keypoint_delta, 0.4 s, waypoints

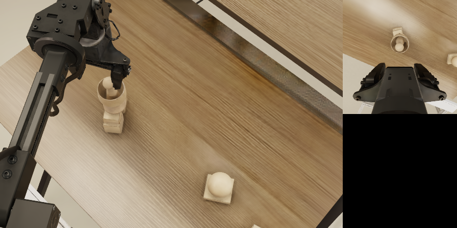R -106 561 333, -1 100 -1, 96 0 -29, 50. Camera 748, 0 90 43, 100 0 0

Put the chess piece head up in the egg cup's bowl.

done
